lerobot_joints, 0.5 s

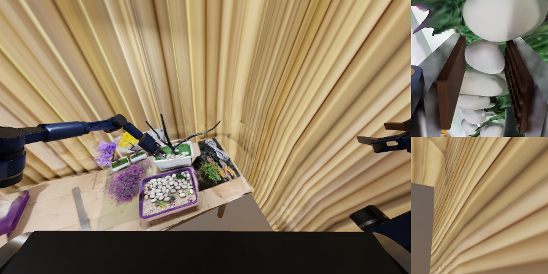R joints -89 88 154 -108 121 -36, 333 -509 555, 80 0 -60, 28 -88 38, 75. L joints 27 60 -38 43 -54 90, 582 274 119, 3 -45 -89, 100 7 0, 23. Torso joints 196. Base. Camera 21 -2 844, 71 0 -70, 0 -100 0
{"right_j1.pos": -89.2, "right_j2.pos": 88.1, "right_j3.pos": 153.5, "right_j4.pos": -108.4, "right_j5.pos": 121.4, "right_j6.pos": -36.4, "right_grip.pos": 100, "left_j1.pos": 26.9, "left_j2.pos": 59.9, "left_j3.pos": -37.9, "left_j4.pos": 42.9, "left_j5.pos": -53.5, "left_j6.pos": 90.5, "left_grip.pos": 30, "t1.pos": 196.1, "forward.pos": 0.0, "left.pos": 0.0, "turn_left.pos": 0.0}

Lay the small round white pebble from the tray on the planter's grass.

{"right_j1.pos": -89.2, "right_j2.pos": 88.1, "right_j3.pos": 153.5, "right_j4.pos": -108.4, "right_j5.pos": 121.4, "right_j6.pos": -36.4, "right_grip.pos": 100, "left_j1.pos": 26.9, "left_j2.pos": 59.9, "left_j3.pos": -37.9, "left_j4.pos": 43.0, "left_j5.pos": -53.4, "left_j6.pos": 90.5, "left_grip.pos": 45, "t1.pos": 196.1, "forward.pos": 0.0, "left.pos": 0.0, "turn_left.pos": 0.0}
